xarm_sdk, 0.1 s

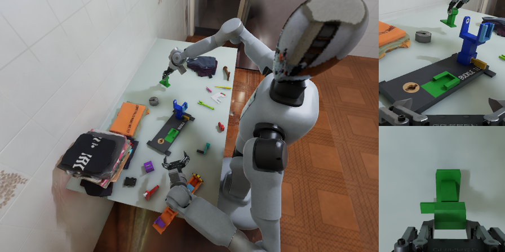R 721 -404 129, 54 -15 -83, 29 96 2, 40. L 372 169 146, 47 -78 -41, -81 -56 16, 102. Camera 134 540 1041, 21 -53 -82, -93 -38 0
right.set_servo_cartesian([720.7, -404.1, 128.7, 178.8, 34.1, 162.4])
right.set_gripper_position(336)
left.set_servo_cartesian([371.6, 169.1, 146.4, 159.0, -64.1, -36.2])
left.set_gripper_position(850)

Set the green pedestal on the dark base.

right.set_servo_cartesian([721.7, -368.9, 138.9, 177.8, 35.9, 169.9])
right.set_gripper_position(0)
left.set_servo_cartesian([371.7, 169.2, 146.4, 159.3, -64.1, -36.5])
